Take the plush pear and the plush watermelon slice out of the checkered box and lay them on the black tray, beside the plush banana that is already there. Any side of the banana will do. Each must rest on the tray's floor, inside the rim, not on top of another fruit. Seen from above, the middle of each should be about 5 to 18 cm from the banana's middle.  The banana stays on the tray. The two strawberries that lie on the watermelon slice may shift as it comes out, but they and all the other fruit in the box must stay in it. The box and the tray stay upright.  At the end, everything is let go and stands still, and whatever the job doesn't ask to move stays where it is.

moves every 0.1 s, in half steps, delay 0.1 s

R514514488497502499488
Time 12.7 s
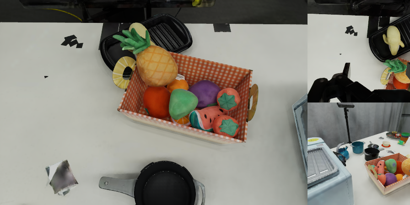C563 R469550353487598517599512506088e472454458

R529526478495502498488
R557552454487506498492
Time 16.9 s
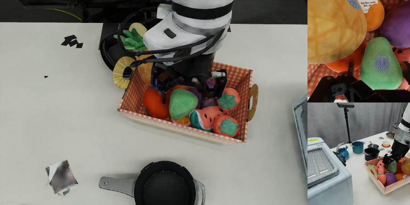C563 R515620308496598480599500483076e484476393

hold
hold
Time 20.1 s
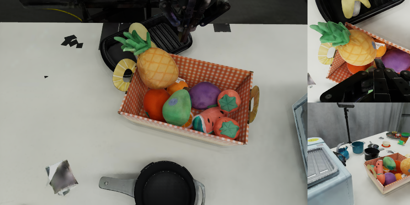C563 R513592331484599494598516514000e480458421

R494504460504518486540
R489518424506538474540
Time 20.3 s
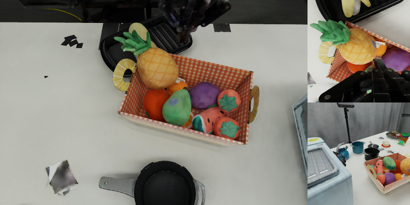C563 R513592330485599494598516513008e480458420

R488534397510552463540
R488548380511560458540
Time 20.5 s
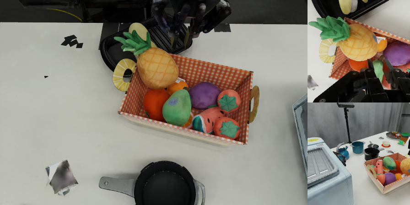C563 R512592325490599496599510503026e479459417

R489558374510560456540
R497556393508550464536
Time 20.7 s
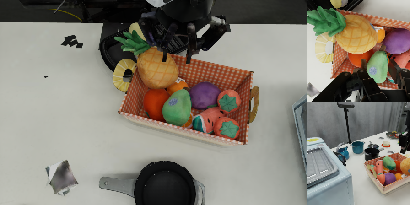C563 R509594317500600499599500488044e477462411

R505548416507538471527
R513532448504524482518
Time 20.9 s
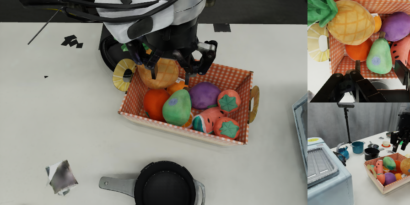C563 R507598309508600501596492475062e475466404

R519514472502512487509
R520502487501506493500
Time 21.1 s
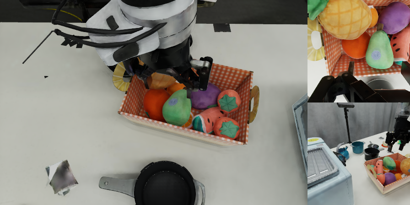C563 R507601305512599502595489469076e474469399

R518496495499504494500
R515496499500504496500
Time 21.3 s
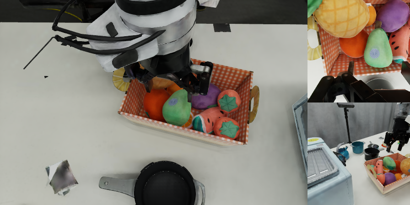C563 R508601304513599501594488468076e474470398

R514498501500504496500
R513498502
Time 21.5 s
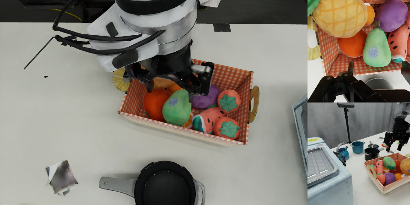C563 R508601304514599501594487468076e474470398

R508498502
R505500502
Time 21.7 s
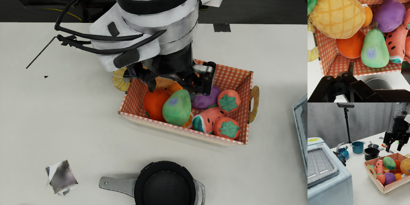C563 R509601304515599501593486467076e474470398

R501500502
hold
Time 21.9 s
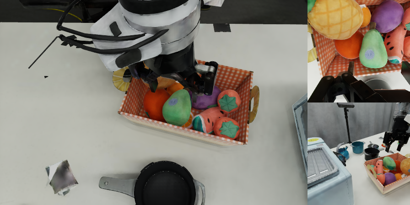C563 R510601304515599501593486467076e475470398

hold
R496500502
R496500502
R496500502
R496500502
R496500502
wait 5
R503518501502488508493
R504538500502478517493
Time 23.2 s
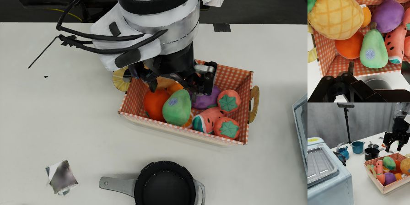C563 R510601304515599501593486467074e475470398

R506568499503474523495
R509592495505474522500
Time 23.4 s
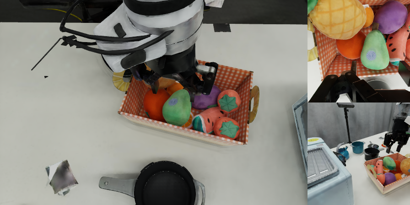C563 R510603305511599502595490472069e476471398

R507592487504484516500
R505586479503492510500
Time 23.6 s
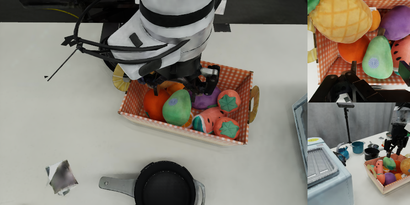C563 R511609307506600504598495479069e478473395

R499568478501498506500
R497554477
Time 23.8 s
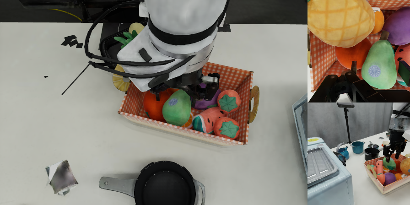C563 R511615307504600505598497481069e479476392

R498534479
R500520479
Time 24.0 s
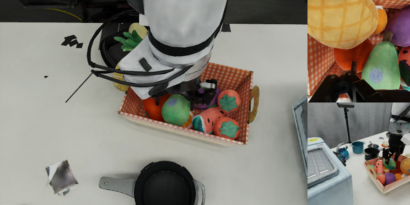C563 R511618307504600505598497481069e479478390

R501512481
R501510481
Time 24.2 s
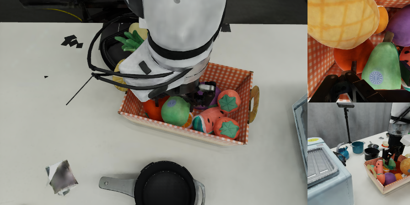C563 R511619306504600505598497482069e479478389

R500510484
R500512484
